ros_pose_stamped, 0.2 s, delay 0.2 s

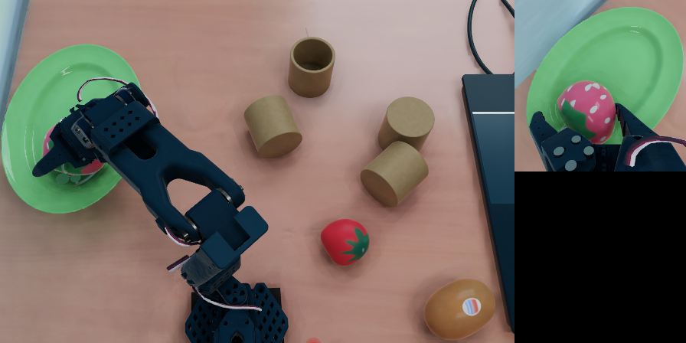R 178 162 93, 40 35 -85, 65 -76 -1, 71. Camera -151 -12 650, 45 -3 -89, -5 -100 0
pose: {position: {x: 0.1776, y: 0.1618, z: 0.0932}, orientation: {x: -0.901, y: -0.335, z: -0.256, w: 0.099}}
gripper: {position: 0.0713}

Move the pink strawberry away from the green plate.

pose: {position: {x: 0.1745, y: 0.1620, z: 0.0894}, orientation: {x: -0.899, y: -0.341, z: -0.256, w: 0.101}}
gripper: {position: 0.0281}
